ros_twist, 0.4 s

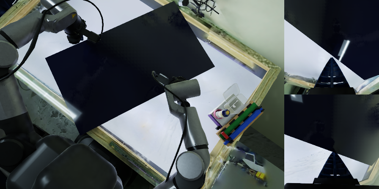R 551 -101 21, 29 6 -95, 95 9 30, 0. L 461 442 58, 10 5 -99, -96 -27 -11, 0. Camera 249 -66 927, 18 9 -98, 60 -80 4

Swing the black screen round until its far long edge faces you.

right_twist: {linear: {x: 0.060, y: 0.009, z: 0.001}, angular: {x: 0.05, y: -0.25, z: -0.01}}
right_gripper: {position: 0.000}
left_twist: {linear: {x: 0.000, y: 0.000, z: 0.000}, angular: {x: 0.00, y: 0.00, z: 0.00}}
left_gripper: {position: 0.000}
